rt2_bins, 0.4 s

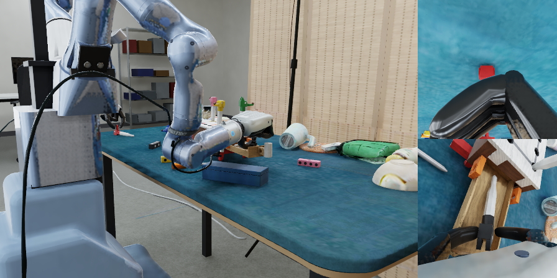R 410 -195 72, 42 57 -71, 77 19 61, 20, tips -6 97 113, -22 112 142, -25 79 89, -39 79 74, -58 82 68. L 280 558 35, 25 -52 -81, 90 43 0, 33, tips 4 94 123, 24 121 145, 24 77 86, 39 75 74, 56 75 66. Camera -234 -966 266, 54 82 -18, 84 -55 0

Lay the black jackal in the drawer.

0 112 129 148 127 127 129 165 127 126 131 128 133 130 128 128 128 128 128 128 128 128 128 129 129 107 128 129 128 157 128 128 128 128 128 128 128 128 128 128 128 128 128 128 128
